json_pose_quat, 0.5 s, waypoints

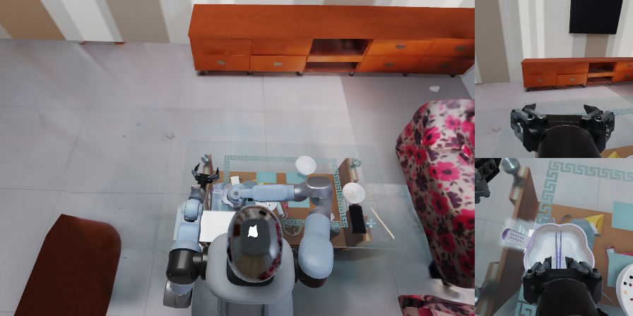R 403 59 17, 29 5 -96, 18 -98 0, 31. L 537 205 147, 95 -16 -28, -16 -99 0, 103. Camera -97 42 1384, 48 1 -88, 3 -100 1
{"right": {"position": [0.403, 0.059, 0.017], "rotation": [0.014, -0.985, -0.091, -0.149], "gripper": 0.031}, "left": {"position": [0.537, 0.205, 0.147], "rotation": [0.048, 0.796, -0.067, 0.599], "gripper": 0.103}}

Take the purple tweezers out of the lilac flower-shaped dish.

{"right": {"rotation": [0.014, -0.984, -0.091, -0.150], "gripper": 0.000}}
